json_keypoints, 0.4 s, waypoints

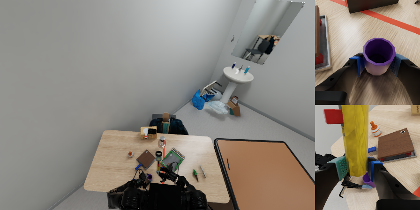R 219 27 173, 41 87 -29, 72 -50 -48, 30. L 203 96 17, 43 -75 -50, -86 -50 1, 39. Camera -75 47 1195, 70 1 -72, 4 -100 2
{"right": {"points": [170.2, -77.1, 207.7, 201.2, 39.4, 185.5, 237.2, 14.5, 161.4]}, "left": {"points": [150.7, 186.7, 76.9, 177.4, 81.6, 17.7, 228.2, 111.2, 17.3]}}

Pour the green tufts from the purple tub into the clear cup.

{"right": {"points": [170.4, -77.0, 207.6, 212.1, 32.1, 178.1, 226.5, 22.1, 168.5]}, "left": {"points": [152.9, 187.9, 77.3, 196.9, 92.3, 18.7, 214.2, 102.3, 18.8]}}
